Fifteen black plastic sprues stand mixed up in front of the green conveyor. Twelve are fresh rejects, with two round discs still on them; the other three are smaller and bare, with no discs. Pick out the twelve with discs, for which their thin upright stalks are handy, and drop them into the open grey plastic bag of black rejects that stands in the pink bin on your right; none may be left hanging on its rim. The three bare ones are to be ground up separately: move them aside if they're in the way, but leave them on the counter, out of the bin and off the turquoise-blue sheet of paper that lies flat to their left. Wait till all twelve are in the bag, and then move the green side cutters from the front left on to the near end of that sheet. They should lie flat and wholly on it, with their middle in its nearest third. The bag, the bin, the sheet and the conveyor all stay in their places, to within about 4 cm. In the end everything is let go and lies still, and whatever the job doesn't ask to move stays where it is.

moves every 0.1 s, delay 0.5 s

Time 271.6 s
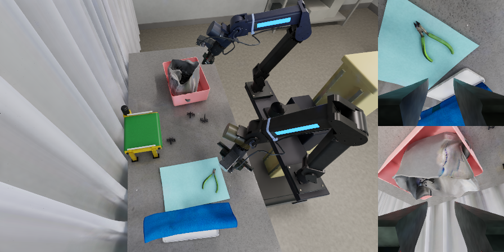C557 R521664454452585522457500410038 L542700322469590470571501429034

hold
hold
hold
hold
hold
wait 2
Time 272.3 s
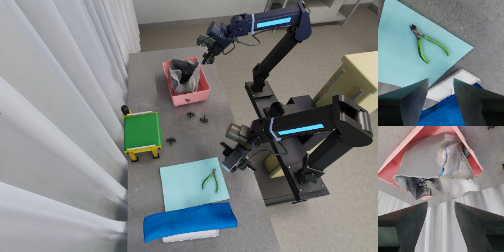C557 R521664454452585522457500410038 L544700322469590470571501430034

hold
hold
hold
hold
hold
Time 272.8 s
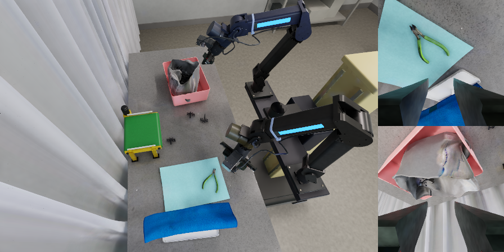C557 R521664454452585522457500410038 L544700322469590470571501430034

hold
hold
